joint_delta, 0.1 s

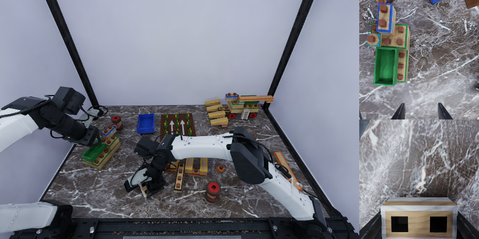R joints 72 143 120 -47 -20 -49, 140 146 27, -22 43 -88, 86 51 4, 63. L joints -17 65 65 -66 0 1, 241 331 201, 40 -11 -91, -27 -96 0, 36. Camera -179 3 660, 76 1 -65, 0 -100 -1

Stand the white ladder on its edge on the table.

R500506485498480485459 L500500500500500500501
